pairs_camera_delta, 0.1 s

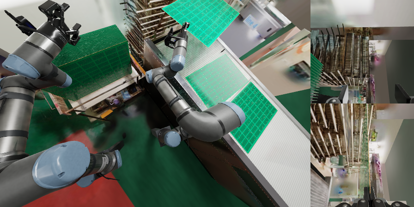R 184 -500 557, 21 -94 27, 16 -24 -96, 4. L -373 -397 394, 31 -91 29, 16 -25 -96, 71. Camera 674, 16 -24 -96

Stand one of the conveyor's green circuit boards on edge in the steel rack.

R: position x=-93 y=+50 z=-56 rotation rx=+3.8 ry=-4.7 rz=-18.5 grip=-4 | L: position x=+0 y=+0 z=+0 rotation rx=+0.0 ry=-0.1 rz=+0.0 grip=-1
